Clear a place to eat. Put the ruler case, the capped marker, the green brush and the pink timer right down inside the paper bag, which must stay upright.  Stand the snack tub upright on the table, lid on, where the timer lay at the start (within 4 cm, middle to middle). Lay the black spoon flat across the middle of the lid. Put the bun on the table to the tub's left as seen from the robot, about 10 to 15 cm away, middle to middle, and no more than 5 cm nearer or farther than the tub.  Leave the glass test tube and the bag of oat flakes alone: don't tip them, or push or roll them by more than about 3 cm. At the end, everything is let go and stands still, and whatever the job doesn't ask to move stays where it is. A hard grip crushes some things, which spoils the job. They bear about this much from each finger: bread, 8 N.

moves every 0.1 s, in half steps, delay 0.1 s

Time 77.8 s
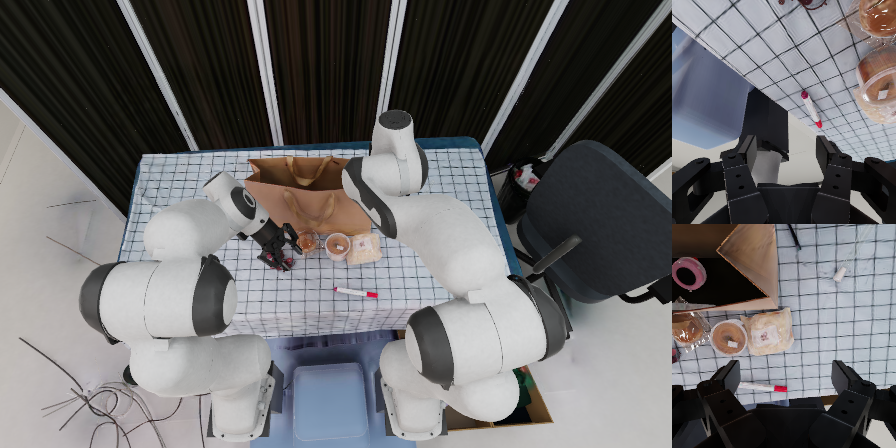C561 R533734394503600502600497496080e550638278 L467765360559573465551500586053e431639293

R569516426500496506500 L549544481493476487500
R556514436502498506500 L539540481495482490500
R559514434502498506500 L540542479497482490489
R561516432502498506500 L543544481497480488489
R569518426500496506500 L548548479499478484490
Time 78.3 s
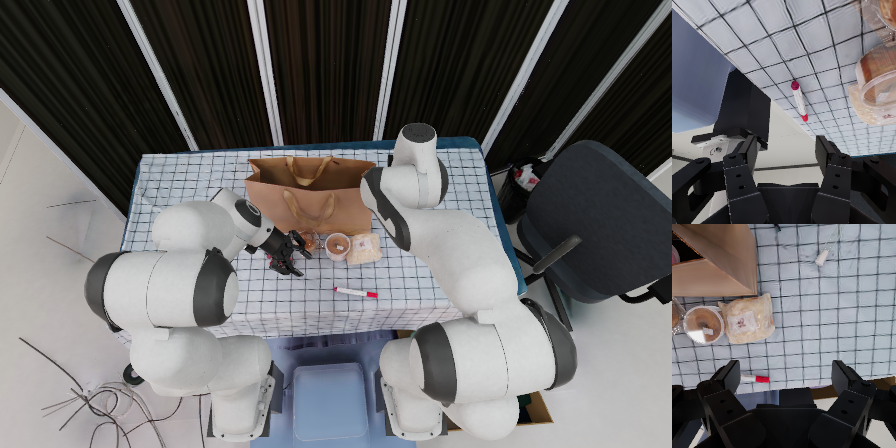C561 R545737386502600500600498496080e551639271 L476770359570566472536502593042e431640297

R554514440502496506500 L535542480501486488500
R548512443 L540552479501486488500
R540510449 L545558481501482486500
R537510452502496502500 L548562479501482486500
R529508458 L538556476501488490500
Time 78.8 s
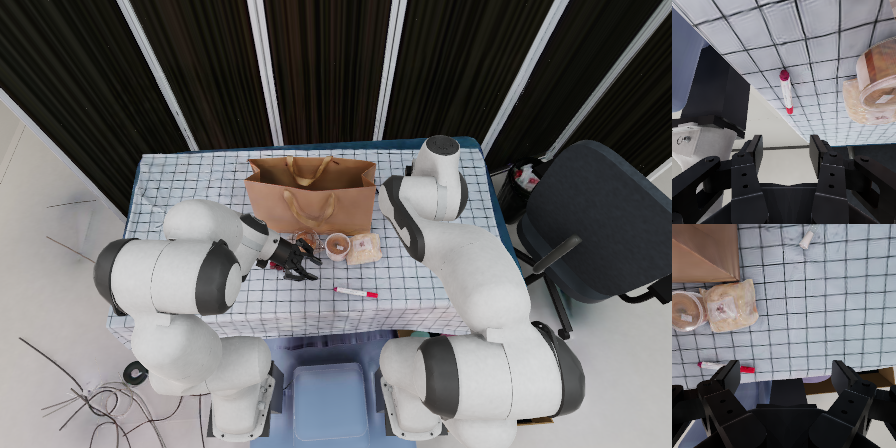C561 R555740379500600499600500496080e552639266 L485777357580557481522501598042e432641303

R520506465 L527554480502492494500
R512504473 L521546485504496496500
R508502476 L517542489504496498500
R505502478 L515538489
R505500478 L513534491
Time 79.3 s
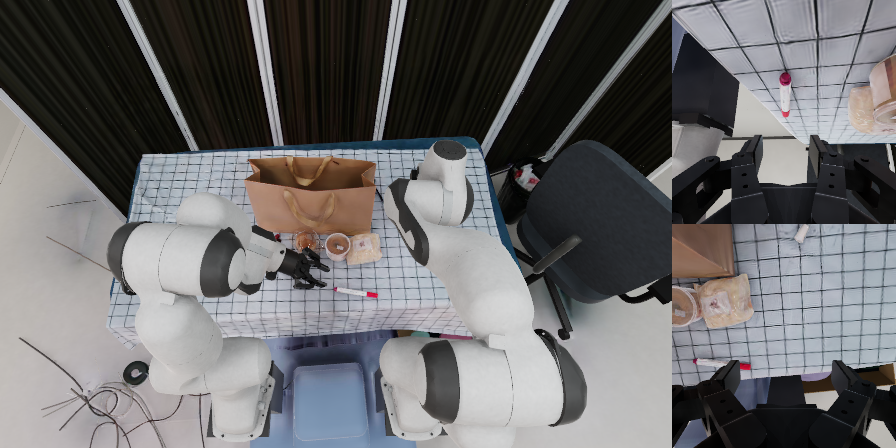C561 R557740377500600499600500496080e552640263 L490784355583553485516503599042e432644311

R505500478 L513532493506500498500
R505500480 L512530495506500498500
R505500484 L512530497506500498500
R503500492 L510530497506502500500
L508526499508502501500
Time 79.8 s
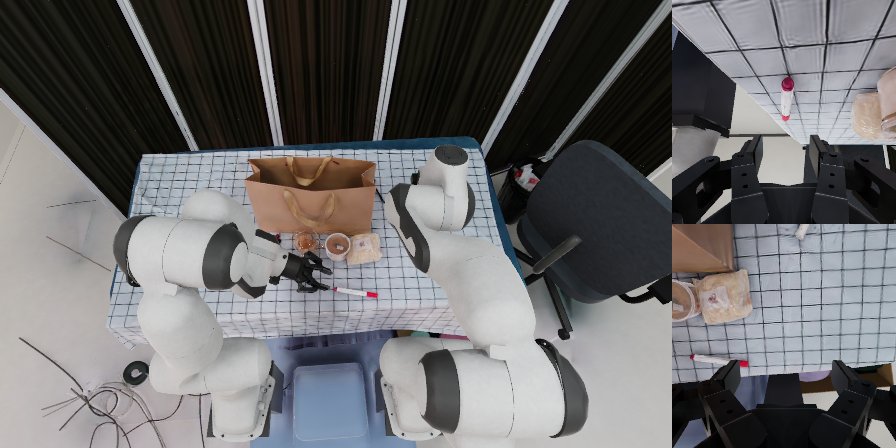C561 R557740374500600500600500498080e552641261 L492787354584552486514503599042e432646315

L506520500508502503500
R500500504 L504516500508502503500
R500502504 L502514500508504503500
R500502504 L500512498508504503500
R500502504 L500512498506504502500
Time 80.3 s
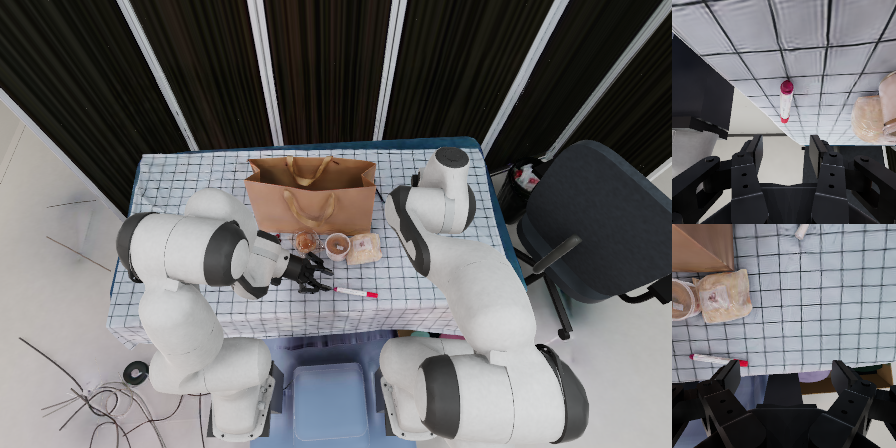C561 R557740374500600500600500498080e552641259 L493788354584552487514502599042e432646316

R500502504 L500512498
R500502504 L500510498
R500502504 L500506500
R500502504
R500502504
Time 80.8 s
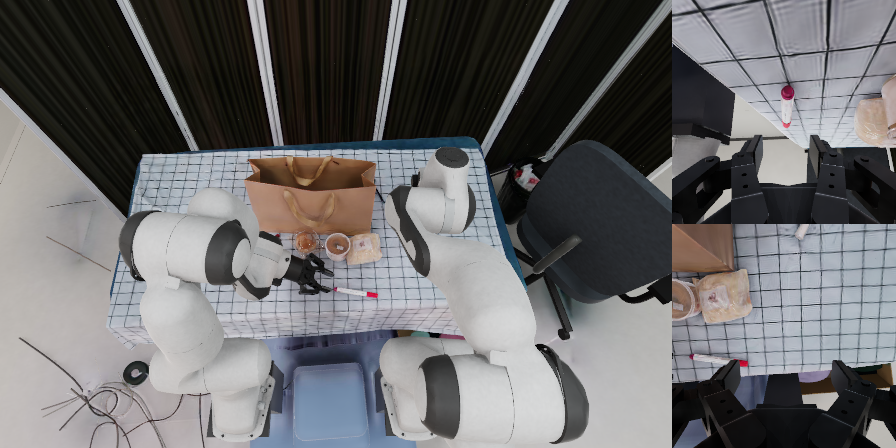C561 R557740374500600500600500498080e552641259 L493790353583553486516501599042e433647317

R500502504 L498498504
R500500504 L498498502
R500500504
R500498504
hold
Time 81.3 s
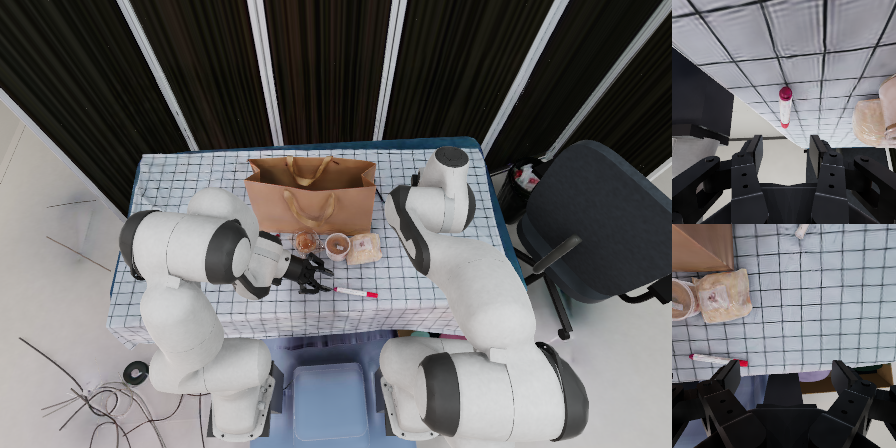C561 R557741374500600500600500498080e552641260 L493790354584553487515501599042e433647317

hold
hold
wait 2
L514520497501500508500
L526538496503502516500
L526538494503502518500
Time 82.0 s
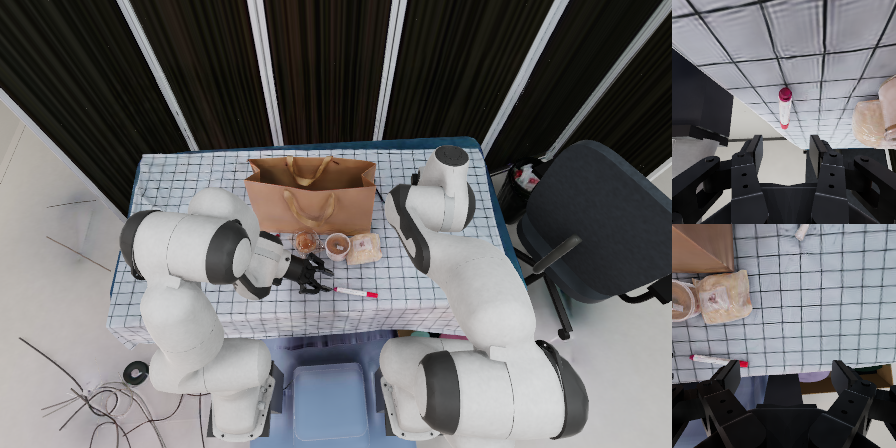C561 R557740375500600500600500498080e552641261 L493791354582556488515500599042e434647318

L530544494503504512500
L528544498501502508500
L522544501
L518542503
L516536503
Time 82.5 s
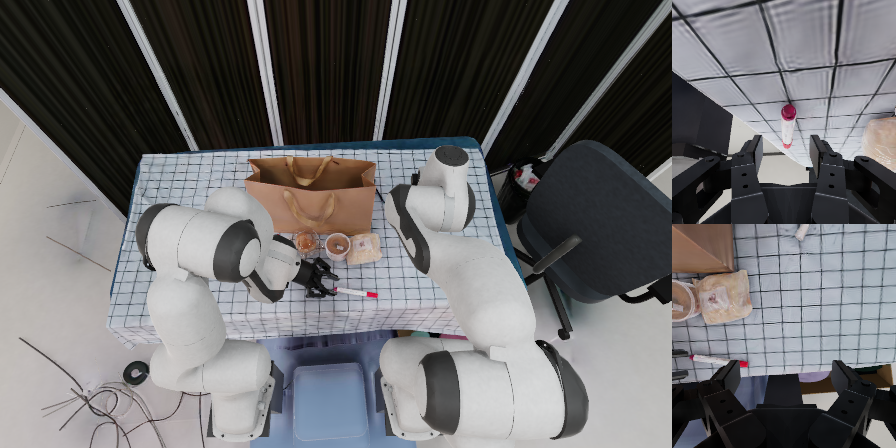C561 R557740375500600500600500498080e552641261 L498798352578561487516501599042e437650322

L514528503
L514524505
L512522505
L512520505
L512518503
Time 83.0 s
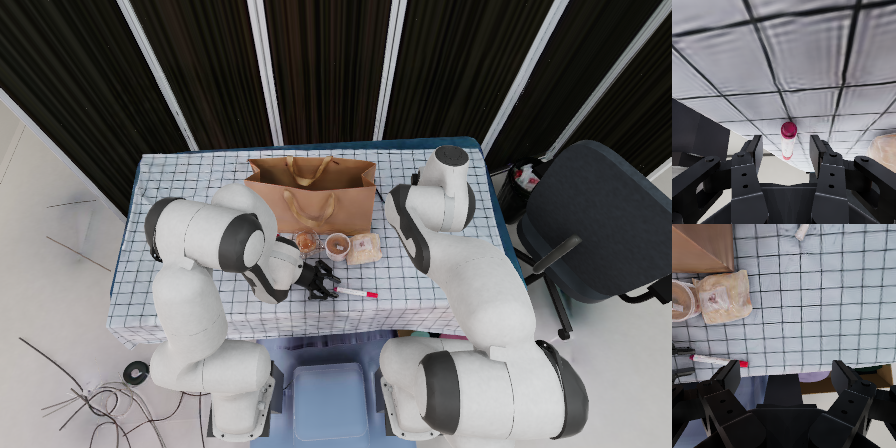C561 R557740375500600500600500498080e552641261 L499802352578561487516501599042e437653327

L512514503
L510510503
L508506505
L508504505
L508502505
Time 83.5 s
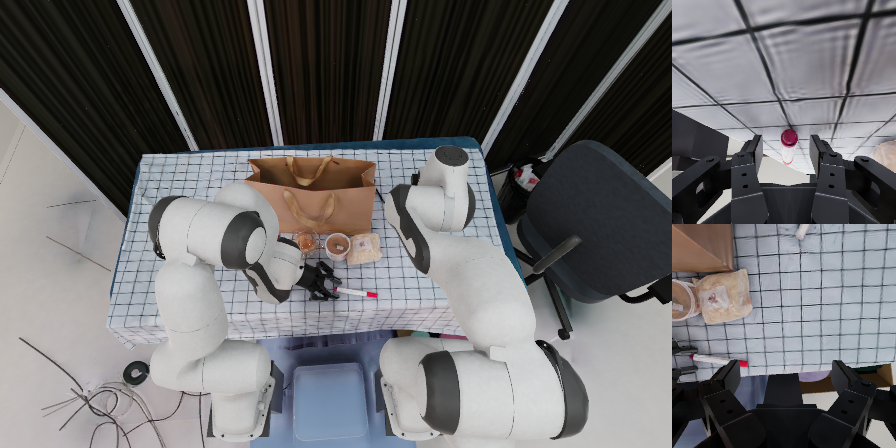C561 R557740375500600500600500498080e552641261 L499804352578561487516501599042e438654328

L506500502
hold
hold
hold
L496498502500500500460
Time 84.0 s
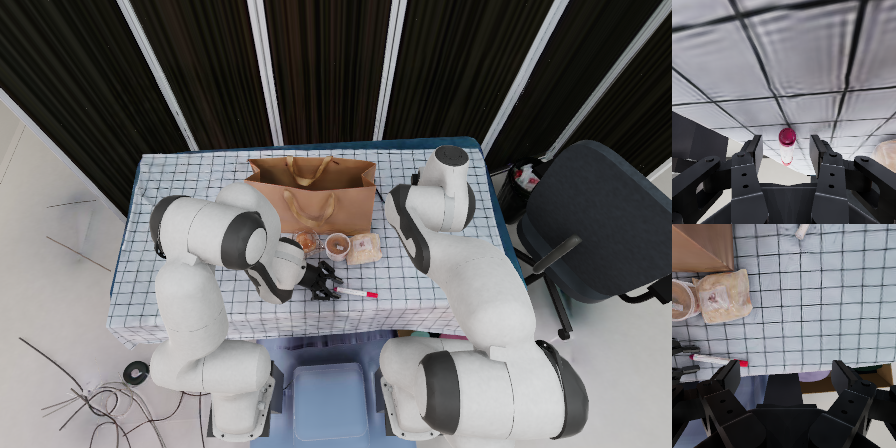C561 R557740375500600500600500498080e552641261 L500804352578561487516500599042e438654329

L498498502500500500460
L498498502500500500460
L500498500500500502474
L500500500500500502485
L500500500500500502485
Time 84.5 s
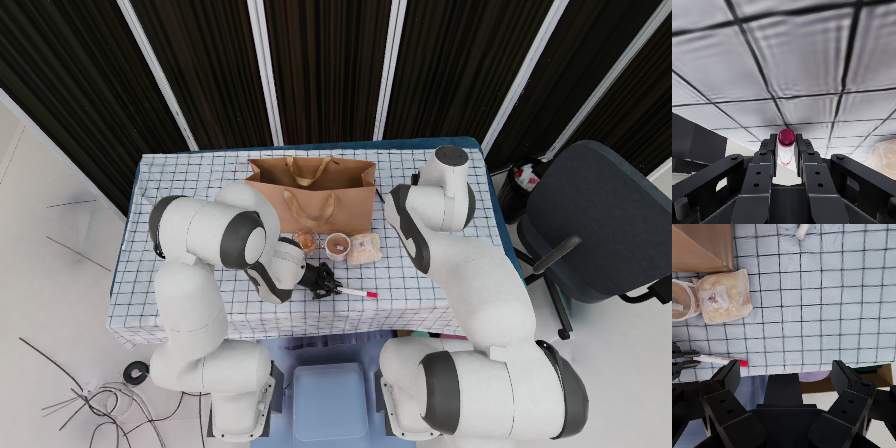C561 R557740375500600500600500498080e552641260 L500804353578561487516500599015e438653327

L500500498500500500485
L498500498
L498500498
L498500498
L498500498
L498500498
L498500498
L498500498
L498500498
L498462500500502502490
L498426500
L496378504501508508490
L492336503501516514490
L488356497503512512490
L482348497505516518490
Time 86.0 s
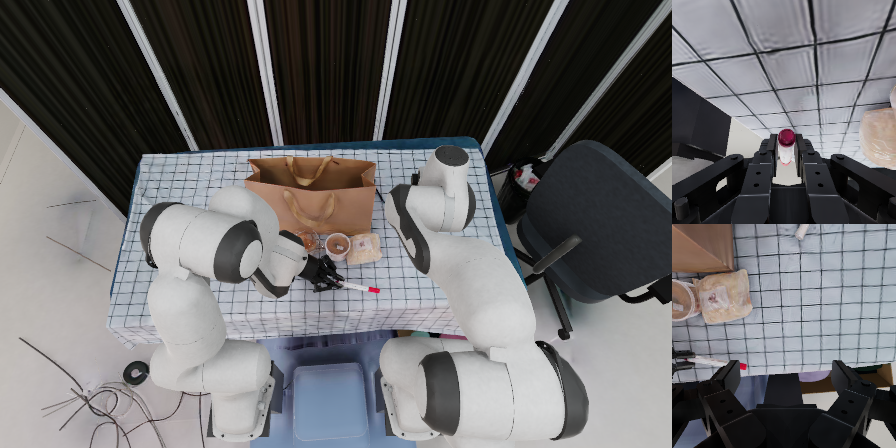C561 R557740375500600500600500498080e552641260 L502790357576564484520500598015e438647315

L477348488506524526490
L476340494506530532490
L480330507510532535490
L483328519512532535490
L482330529514534535490
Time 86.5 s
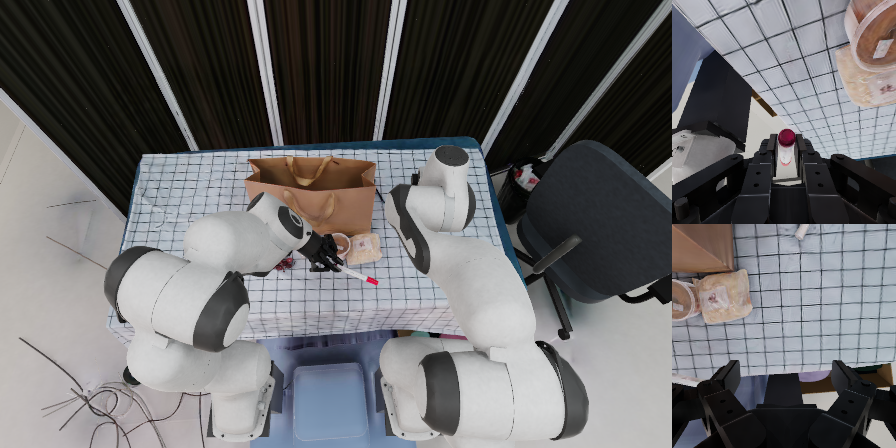C561 R557740375500600500600500498080e552641260 L500763360561576476539499592015e437639290

L481338541516534537490
L479346551516534537490
L480356563517534539490
L481362571519534539490
L483370581520534537490
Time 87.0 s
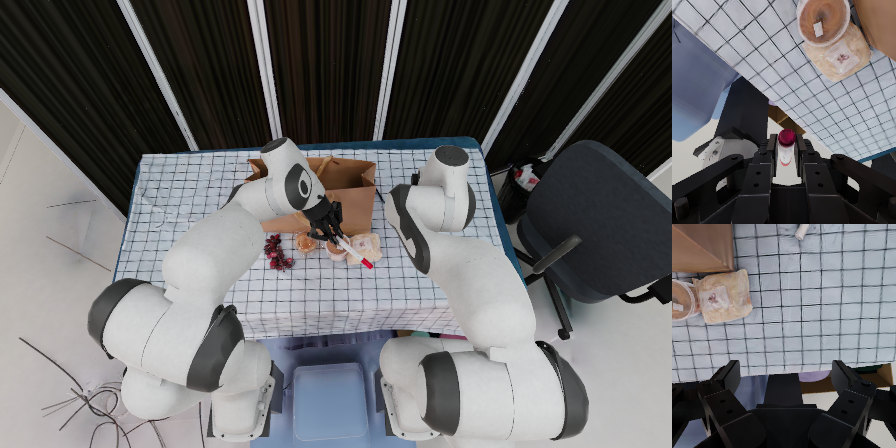C561 R557740375500600500600500498080e552641260 L498734371538589475561496579015e437638280

L486376589522534538490
L489390603522532536490
L492398614522532534490
L494408626522532532490
L495414634522534530490
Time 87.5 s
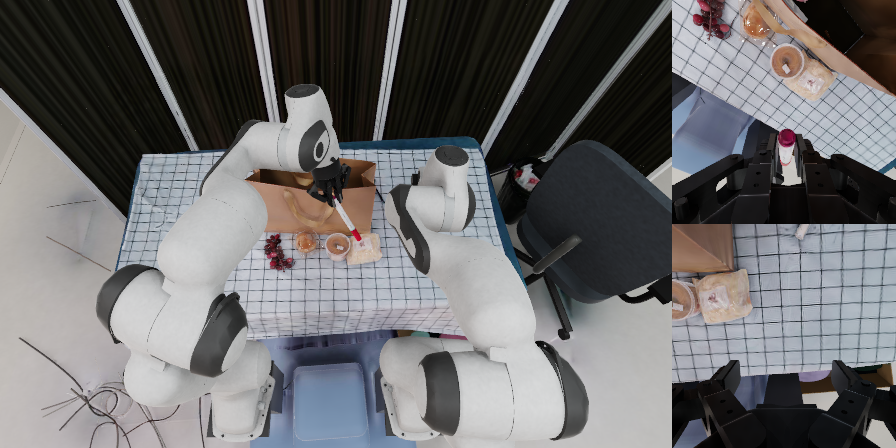C561 R557740374500600500600500498080e552641260 L497713388516598486579496562015e438639288

L495428628522532526490
L496440618521528521490
L495448606519524521490
L493460576513516517490
L497460574513516517490
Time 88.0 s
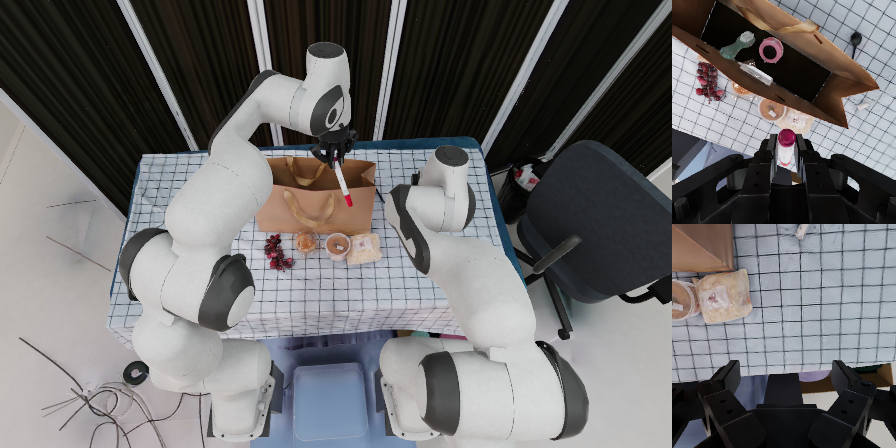C561 R557740374500600500600500498080e552641260 L497703409505600498589496546015e438642303

L497460578517518517490
L496456588521520517490
L497462572517514515490
L499484576517514513490
L499506580517516513490
